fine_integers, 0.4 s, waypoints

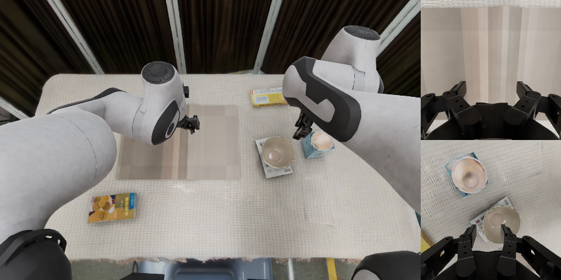R 566 -277 157, -22 7 -97, -93 29 23, 42. L 570 108 94, 1 0 -100, 4 -100 0, 84. Camera 260 -22 842, 35 2 -94, 5 -100 -1
56571,-27732,15735,17673,-24138,-2790,4220,57046,10779,9415,-31374,-673,-80,8366

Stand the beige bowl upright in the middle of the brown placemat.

58616,-25294,13799,17672,-24143,-2804,4258,53433,17086,18534,-31446,-678,82,8500
